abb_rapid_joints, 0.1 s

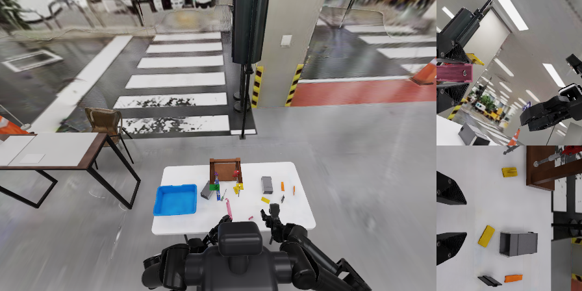R joints 32 -53 0 -146 -74 36 -53, 344 -246 189, 71 0 -71, 0 -100 1, 39. L joints -3 40 -63 -90 -48 -14 55, 309 5 186, 67 -66 34, -13 -56 -82, 25. Camera -84 47 1376, 65 1 -76, -2 -100 -3
T_ROB_R: MoveAbsJ [32.0,-52.8,0.1,-146.3,-74.5,35.5,-53.4], vmax, fine, tool0;
T_ROB_R: g_MoveTo 38.7;
T_ROB_L: MoveAbsJ [-2.9,39.9,-62.6,-90.4,-47.5,-14.1,55.3], vmax, fine, tool0;
T_ROB_L: g_MoveTo 25.3;

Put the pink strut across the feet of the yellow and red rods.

T_ROB_R: MoveAbsJ [32.5,-51.3,0.2,-146.6,-75.0,34.3,-52.4], vmax, fine, tool0;
T_ROB_R: g_MoveTo 39.8;
T_ROB_L: g_MoveTo 0.0;
